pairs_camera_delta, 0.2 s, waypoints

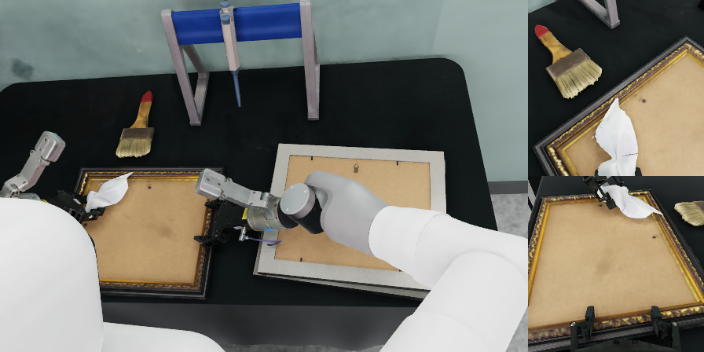R -116 93 958, -76 14 64, 23 -86 46, 69. L -371 63 1008, 49 1 87, 74 52 -42, 40. Camera 875, -14 -51 -85

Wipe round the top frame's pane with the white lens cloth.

R: position x=+4 y=+5 z=+4 rotation rx=-0.5 ry=+0.9 rz=-0.2 grip=-1 | L: position x=-2 y=+33 z=-16 rotation rx=-0.5 ry=-0.1 rz=+0.3 grip=-7
